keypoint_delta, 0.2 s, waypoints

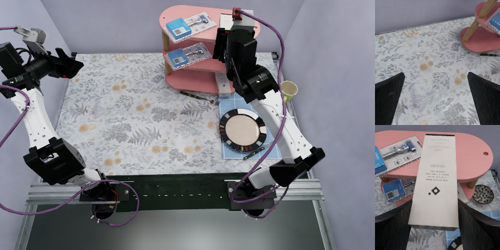R 146 540 579, 3 17 98, 100 3 -3, 56. L -410 630 575, 41 26 87, 91 -21 -36, 91. Camera 970, 2 89 46, 100 -2 0

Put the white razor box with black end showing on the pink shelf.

R523511559527506504516499493 L500500500
